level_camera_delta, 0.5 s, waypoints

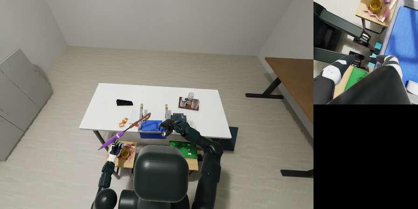R 49 924 483, -41 90 -15, -31 2 95, 37, tips 9 68 189, 24 123 187, 7 87 132, -14 98 127, -34 112 121. L -280 984 463, 13 -82 56, 10 57 82, 29, tips 10 99 184, 1 136 195, 15 94 146, 37 102 140, 57 114 132. Camera 1134, 2 78 62, 100 -2 0

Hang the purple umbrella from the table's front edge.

R441471475497471532497t500500500i500500500 L607511479501520463481t500500500i500500500
